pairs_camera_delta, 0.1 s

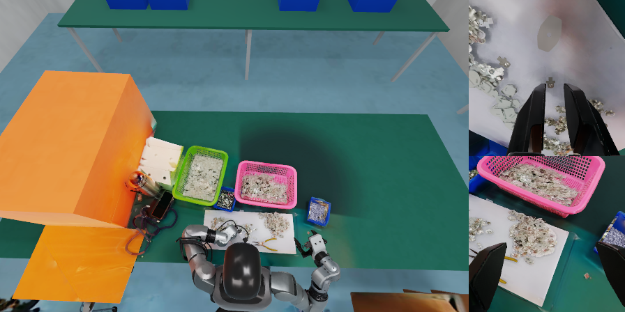R 313 359 885, -28 -40 87, 93 -32 16, 82. L -15 432 1065, 0 48 88, -78 55 -30, 16. Camera 1164, 0 -46 -89

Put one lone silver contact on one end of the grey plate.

R: position x=+0 y=+0 z=+0 | L: position x=+1 y=-3 z=+3 rotation rx=+0.9 ry=-1.0 rz=-3.1 grip=-1
